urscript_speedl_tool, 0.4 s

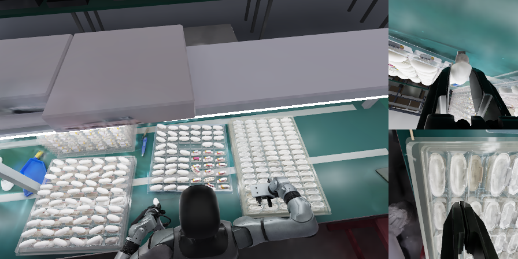R 294 953 277, -16 99 -1, -2 1 100, 0. L -209 1014 258, -3 80 60, -93 19 -30, 22. Camera 1079, -2 82 57, 100 3 0

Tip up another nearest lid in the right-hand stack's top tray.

speedl(in_tool([0.000, 0.000, 0.000, 0.00, 0.00, 0.00]), a=5) # right
rq_move(255) # right
speedl(in_tool([0.016, 0.089, -0.030, -0.31, -0.03, 0.06]), a=5) # left
rq_move(207) # left
